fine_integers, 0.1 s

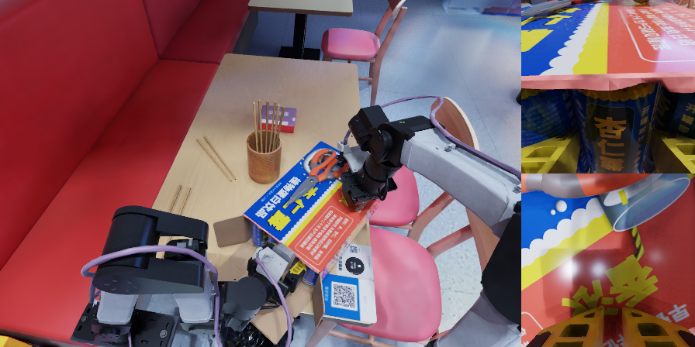R 321 -150 151, 19 10 -98, 45 -89 0, 12. L 188 -17 79, 84 -51 -17, -52 -85 0, 48. Camera -122 -4 725, 64 11 -76, 16 -99 0
32121,-15028,15130,-29907,-7151,-3183,1173,18780,-1682,7866,20871,-5852,17588,4771

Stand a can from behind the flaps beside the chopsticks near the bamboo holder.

32112,-14736,13514,-29913,-7198,-2794,1159,20009,-2203,8634,20732,-5359,17716,4874
